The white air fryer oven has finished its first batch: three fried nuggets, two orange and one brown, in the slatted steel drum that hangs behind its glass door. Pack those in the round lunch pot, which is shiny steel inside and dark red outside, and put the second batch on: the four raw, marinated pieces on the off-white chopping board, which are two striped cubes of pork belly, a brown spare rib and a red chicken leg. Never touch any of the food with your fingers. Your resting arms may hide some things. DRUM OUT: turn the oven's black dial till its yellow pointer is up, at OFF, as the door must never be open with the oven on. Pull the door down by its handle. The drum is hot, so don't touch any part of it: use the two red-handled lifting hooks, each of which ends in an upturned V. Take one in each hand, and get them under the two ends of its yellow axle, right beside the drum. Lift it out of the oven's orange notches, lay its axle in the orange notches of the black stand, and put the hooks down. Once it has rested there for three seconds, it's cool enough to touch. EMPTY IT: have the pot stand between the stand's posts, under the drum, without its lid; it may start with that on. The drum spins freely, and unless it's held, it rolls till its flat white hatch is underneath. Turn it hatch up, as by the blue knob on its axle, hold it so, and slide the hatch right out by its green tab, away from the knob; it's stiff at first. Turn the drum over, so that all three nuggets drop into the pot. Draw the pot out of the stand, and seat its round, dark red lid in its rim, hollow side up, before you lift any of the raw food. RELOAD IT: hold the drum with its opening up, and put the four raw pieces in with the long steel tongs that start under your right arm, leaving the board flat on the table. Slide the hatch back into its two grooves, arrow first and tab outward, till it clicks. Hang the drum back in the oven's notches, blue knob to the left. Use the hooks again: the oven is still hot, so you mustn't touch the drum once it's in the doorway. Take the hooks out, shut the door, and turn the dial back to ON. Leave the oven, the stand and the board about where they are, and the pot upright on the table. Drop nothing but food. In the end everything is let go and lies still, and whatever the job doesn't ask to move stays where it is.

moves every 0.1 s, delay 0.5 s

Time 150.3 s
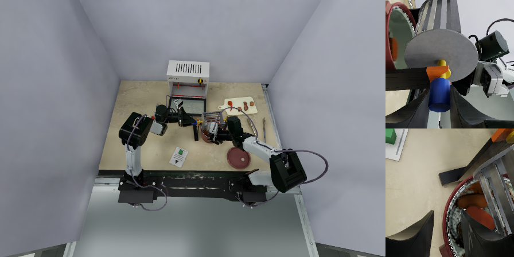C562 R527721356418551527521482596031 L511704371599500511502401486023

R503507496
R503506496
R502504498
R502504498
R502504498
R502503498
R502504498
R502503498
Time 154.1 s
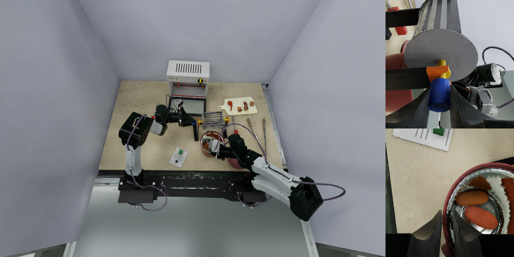C562 R528722331418551525519483597011 L511704371599500511502401486023

R500501490
R500501491
R500501491
R500501492
R501501495
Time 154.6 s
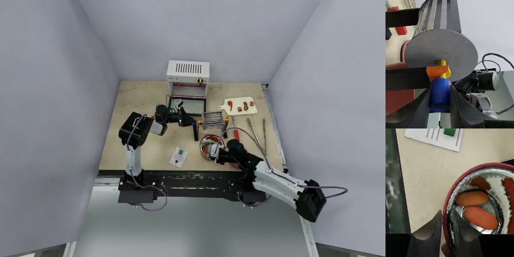C562 R527722326418551525519483597011 L511704371599500511502401486023

R501501498
hold
hold
R500498501
R500498501
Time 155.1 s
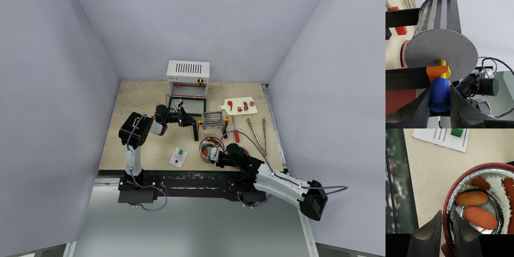C562 R526722322418551526519482597011 L511704371599500511502401486023

R500498501
R500498501
R500498501
hold
R500499501500501500518
R500499500500501500518
R500499500500500500516
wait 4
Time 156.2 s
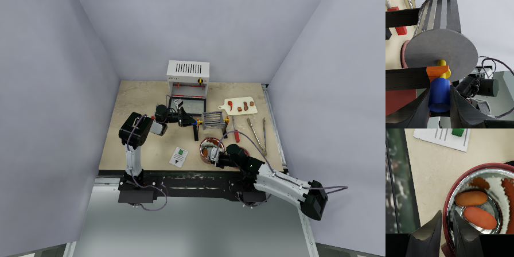C562 R526722322418551526520483596019 L511704371599500511502401486023

R503488499
R506476499
R511464499499500500500
R514455500500501500500
R526468501497501495500
R538485500493501488500
R544500499489502484500
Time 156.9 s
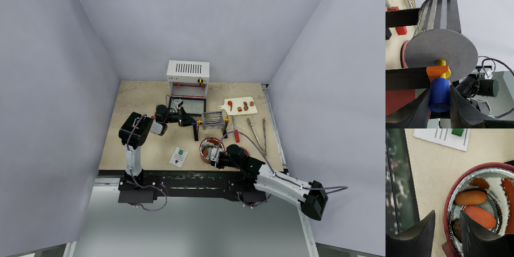C562 R527722321419552526520483596028 L511704371599500511502401486023

R546505496488500483500
R544506493488498484500
R542505493489497485500
R540507492489496486500
R539510492490495487500
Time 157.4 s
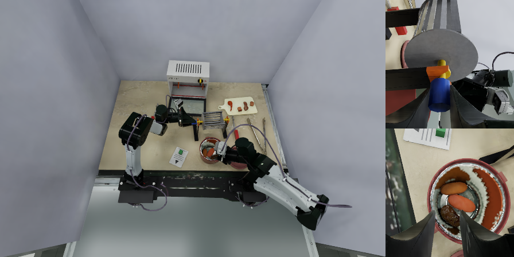C562 R536709325423554533528483595028 L511704371599500511502401486023

R539512494490496488500
R537515495491496489505
R535517496492496490505
R534518498493496490500
R535520500494497489500
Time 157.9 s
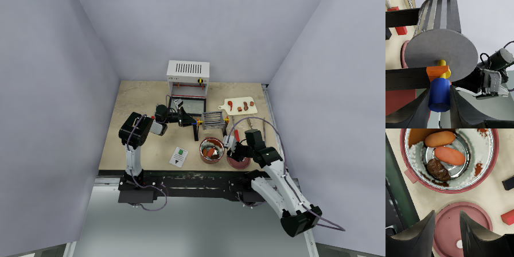C562 R554712328439573530534489594028 L511704371599500511502401486023

R534522500494498488500
R531521499494498489500
R527520498495498491500
R517515498496498494500
R509515498497498496500
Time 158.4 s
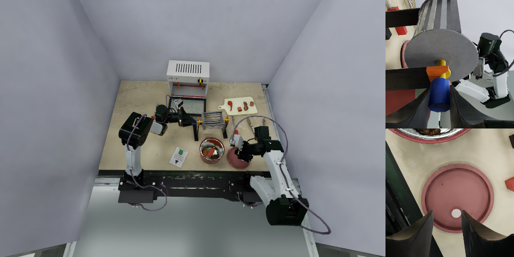C562 R570720328451584523537496593032 L511704371599500511502401486023

R503516498498498497500
R501517498498498498500
R499516498498498499500
R499514499
R499513498498499499500
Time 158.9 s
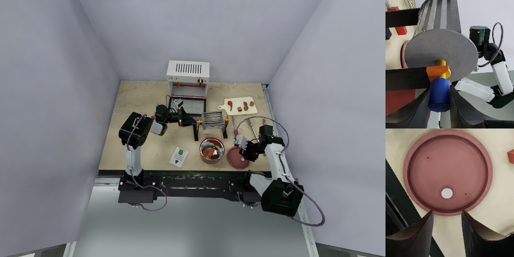C562 R580726329462591518538498593032 L511704371599500511502401486023

R498513498
R498513497497500499500
R498511496497500500500
R499507496497501500500
R498505495497501501500
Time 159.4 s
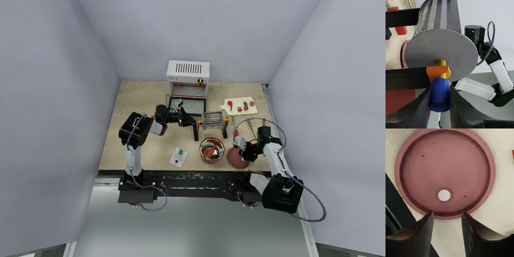C562 R581731330464592517537498593032 L511704371599500511502401486023

R498504494497501501500
R498504493496501501500
R497504493496501501500
R497504493496501501500
R497504493496500501500
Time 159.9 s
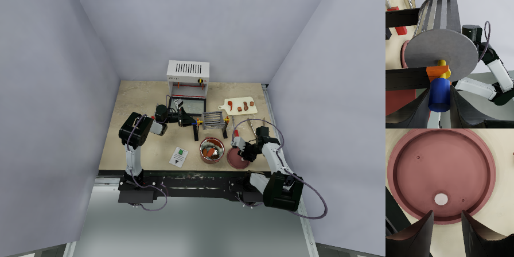C562 R582734331465592517536496593032 L511704371599500511502401486023

R498504493496500501500
R498504493496500501500
R498503493497500501500
R498503493497500501500
R498503493497500501500
R498503493497500501500
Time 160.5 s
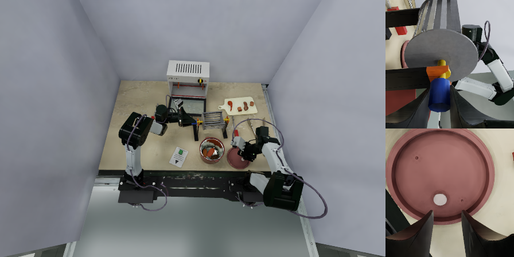C562 R582734331465592517536497593032 L511704371599500511502401486023

R498503493497500501500
R498503493497500501500
R498503493
R498502494
R498501496
R499500498
R499500498
R498500498
R498500498
